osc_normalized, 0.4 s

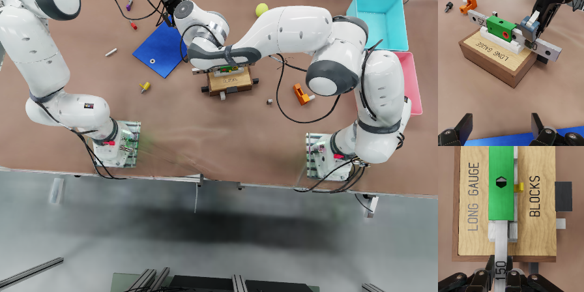R 323 89 120, 4 -17 -99, -97 -23 -1, 15. L 508 202 161, -44 -52 -73, -76 65 1, 73. Camera -246 9 1035, 22 1 -98, 6 -100 0

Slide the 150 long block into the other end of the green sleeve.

[0.000, 0.002, -0.001, -0.007, -0.007, -0.001, 1.00, 0.000, 0.000, 0.000, 0.000, 0.000, 0.000, -0.74]
